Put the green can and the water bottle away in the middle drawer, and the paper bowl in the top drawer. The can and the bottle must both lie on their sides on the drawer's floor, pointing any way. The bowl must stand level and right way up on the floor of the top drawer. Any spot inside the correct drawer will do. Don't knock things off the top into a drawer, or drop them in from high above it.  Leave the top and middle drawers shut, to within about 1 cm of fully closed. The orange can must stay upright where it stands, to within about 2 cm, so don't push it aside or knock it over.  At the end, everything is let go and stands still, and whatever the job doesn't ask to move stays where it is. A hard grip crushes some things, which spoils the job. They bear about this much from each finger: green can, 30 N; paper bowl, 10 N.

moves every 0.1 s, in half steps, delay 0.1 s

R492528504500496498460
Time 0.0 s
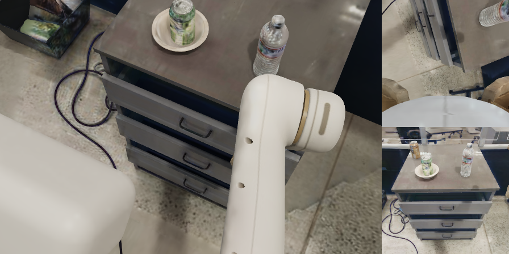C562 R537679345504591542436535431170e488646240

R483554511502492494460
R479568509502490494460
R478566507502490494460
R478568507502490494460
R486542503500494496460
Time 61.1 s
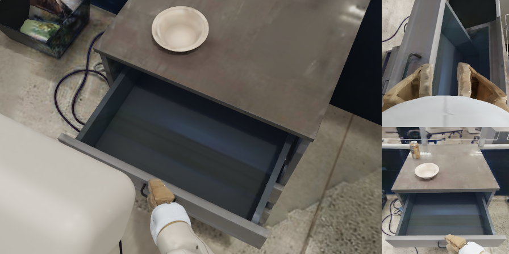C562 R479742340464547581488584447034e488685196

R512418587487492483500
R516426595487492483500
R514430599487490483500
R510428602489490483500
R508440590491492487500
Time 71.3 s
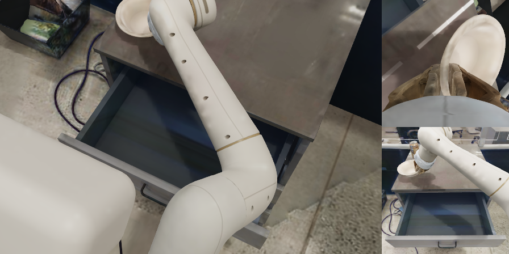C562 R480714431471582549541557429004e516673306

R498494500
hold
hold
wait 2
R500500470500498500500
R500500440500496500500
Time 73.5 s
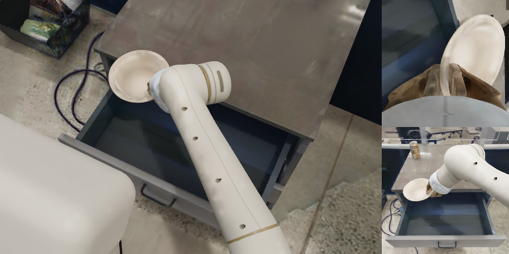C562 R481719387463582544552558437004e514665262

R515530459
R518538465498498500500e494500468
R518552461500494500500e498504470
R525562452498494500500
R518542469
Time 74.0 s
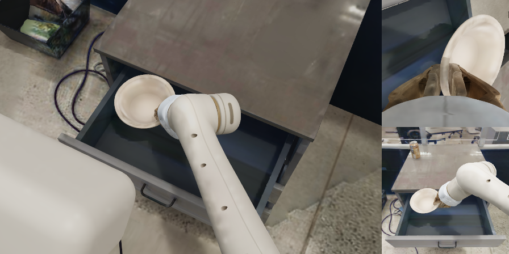C562 R485729376461582542556557440004e513666253

R517546479500498502500
R519558479500494500500
R524572472498494500500
R517548483
R517552487498498502500
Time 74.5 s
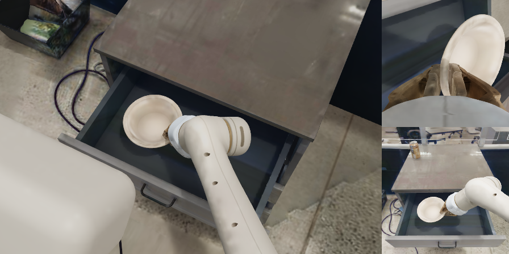C562 R489742370459582540559557443004e517670249

R519564491500496500500
R521578487500494502500
R513552491
R512554495
R512566497500498500500
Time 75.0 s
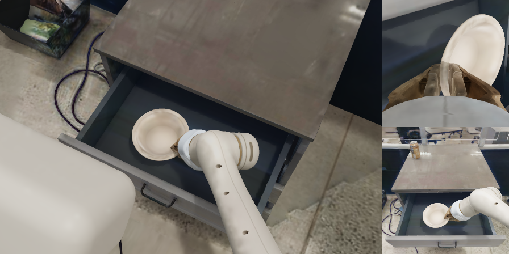C562 R493755368457582539560558445004e523676249

R512580493
R504554498
R500554500
R500560502498498500500
R500562498
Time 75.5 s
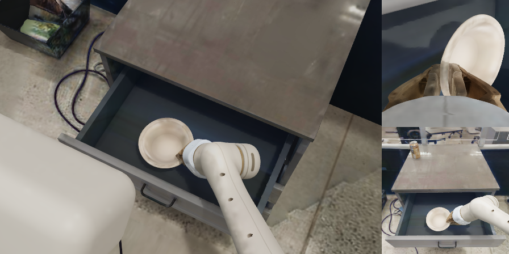C562 R496769368458582539561557445004e528682252

R498550500
R498534500
R496528500
R498526500
R498528498
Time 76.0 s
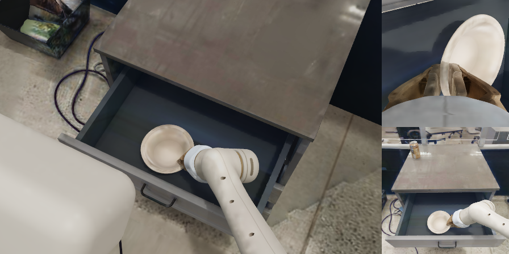C562 R496778368457582538561557445004e532686255

R498524500
R496520500
R496518498
R498516498
R498516498
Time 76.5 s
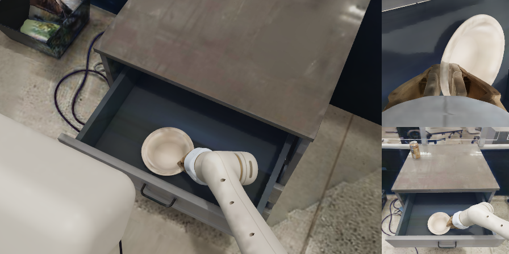C562 R496783369457582538561557445004e533688256

R498514500
R498510498500498500530
R498506498500500500530
R498504498500500502518
R498504498
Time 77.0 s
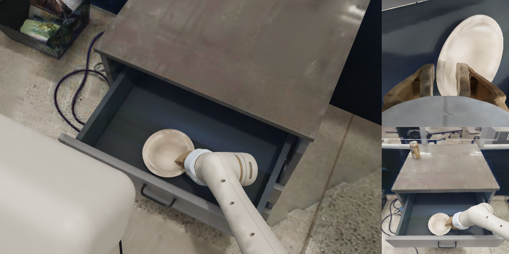C562 R496784369457582538561557446031e534689257

R498504498e498496504
Re496492502
hold
hold
hold
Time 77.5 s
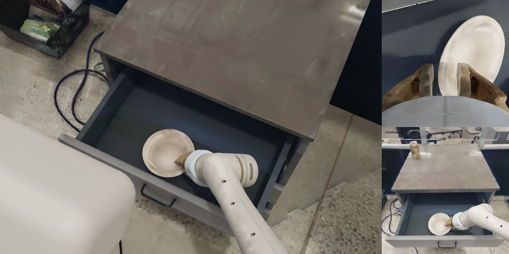C562 R496785368456582538561557445032e534688257

hold
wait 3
R513476489
R525450478
R535414476496506494500
R530394474491510489500
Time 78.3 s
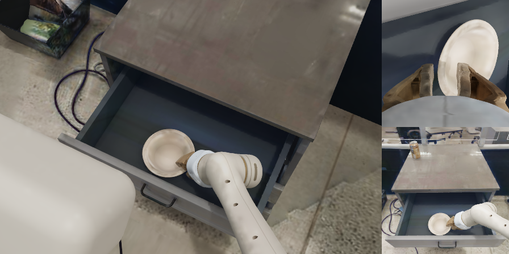C562 R498779365456582536561557445032e530685253

R518380473489512485500
R512380467487514483500
R504400442483516479475
R497422418481518477475
R494458412485514481486
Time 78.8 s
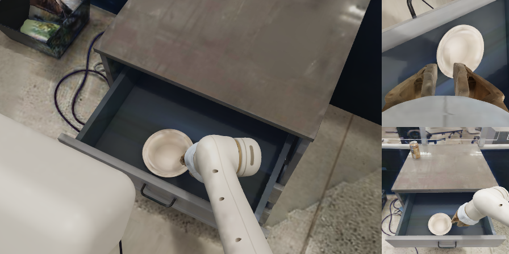C562 R501754354471592528560540431015e512667244

R495480420489510487500
R495494422489510489500
R497496448494508492500
R497502448494508492500
R494508434490508493500
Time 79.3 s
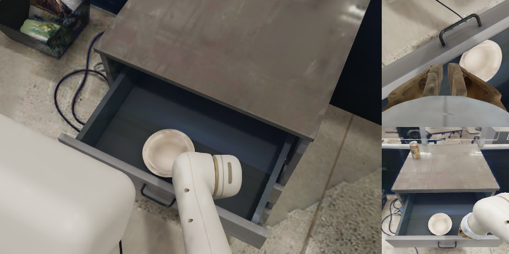C562 R498750336482596521558528423007e493657233

R493508424489510489500
R497504450494506492500e435476482
R500528470496504494500
R501556480496504496500
R499570478496502496500
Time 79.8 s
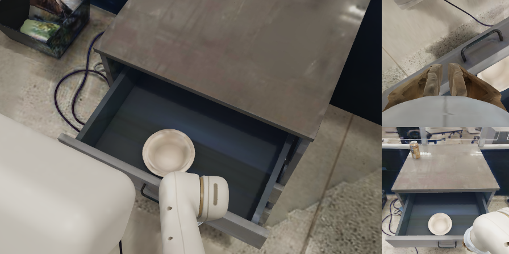C562 R497755324489598516555519419007e482653229

R504568496
R509564513
R510538529
R512516535
R514502535
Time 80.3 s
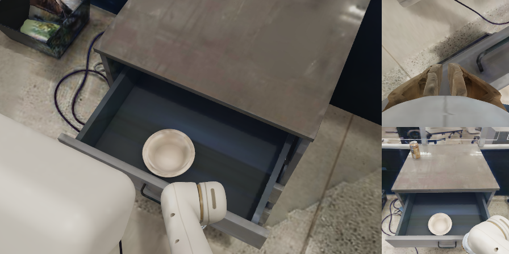C562 R499768326491599514555517418007e492656233

R512502531
R512500531502502504500
R514498539508504503500
R519498545512506505500
R523498551516506507500
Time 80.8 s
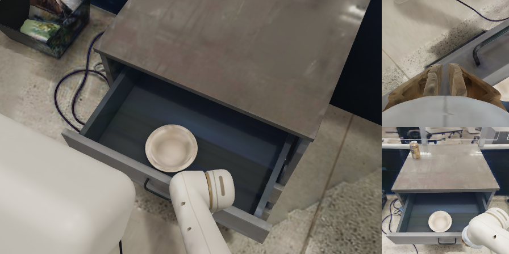C562 R503769333489598517553520418006e500659238

R530496564521508511500
R533496572525510512500
R530498564523508511500
R530500562521508511500
R532502564521510511500
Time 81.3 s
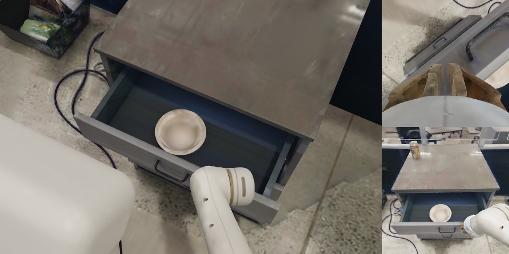C562 R509768348483592535545539420006e509665239

R538500570523510511500
R536500568523510513500
R534500570523510513500
R536500570523510513500
R536500568523510513500
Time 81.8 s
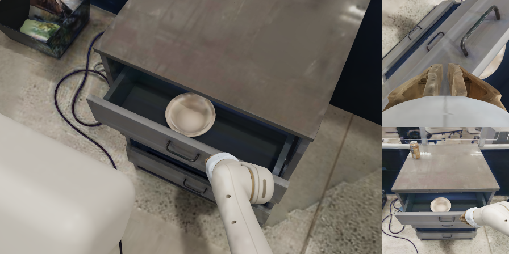C562 R517768364478582553535557426006e519673242

R532502560521508511500
R527502550517508509500
R523500541514506507500e523522515
R516500527508504503500
R513500521506504504500
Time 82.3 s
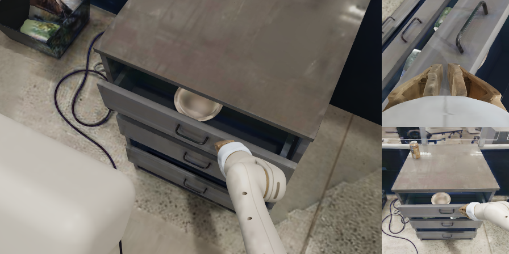C562 R522768377476571566526570434006e527681246

R511498523508504503500
R513498523508504503500
R511498519506502504500
R511498517506502504500
R511498517506502504500
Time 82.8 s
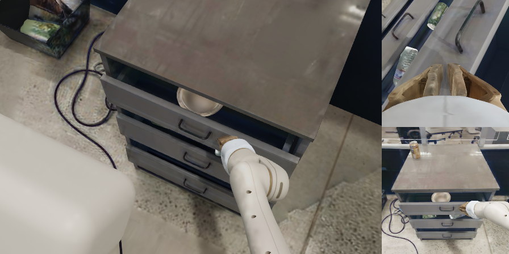C562 R524768381475567570523574437006e529683247

R511498515
R511498515504504502500
R509496511
R506496508
R504498504
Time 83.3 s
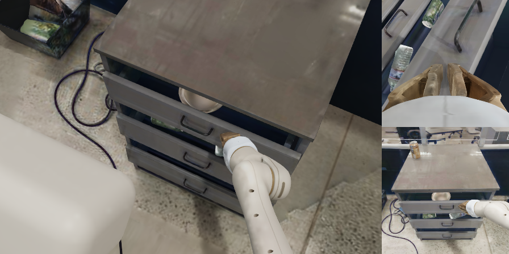C562 R526768384475565572521576439006e531685248

R504498504
R504498504
R504498504
R502498502
R502498502
R502498502
R502498502
R502498502
R502498502
R502498502
R502498502
R493482482502500500540
R484464463502500500540
R474444440500500500540
